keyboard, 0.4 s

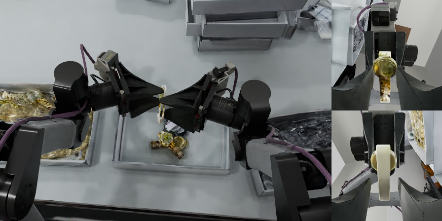R 1 697 332, -92 7 38, -2 97 -24, 41. L -20 704 362, 94 10 33, 3 -97 23, 34. Camera 861, 0 91 42, 100 0 0

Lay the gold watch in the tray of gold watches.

R> d18 r1 s2 i1 e3 l1 z22 L> a9 w1 k1 q2 x6
